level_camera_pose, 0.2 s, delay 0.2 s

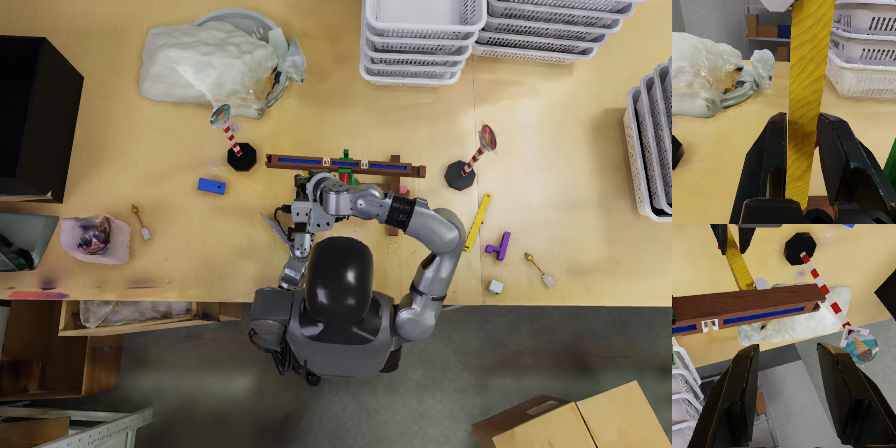R -61 1026 323, -38 79 47, -92 -35 -16, 35. L -66 1203 371, 7 -1 100, 100 -4 -7, 17. Camera 1340, 0 98 22, 100 0 0
R485756331462579547408465484035 L483801343507499600600496493017

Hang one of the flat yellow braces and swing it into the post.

R485756331462579547408466484036 L484801343508500600600496492000
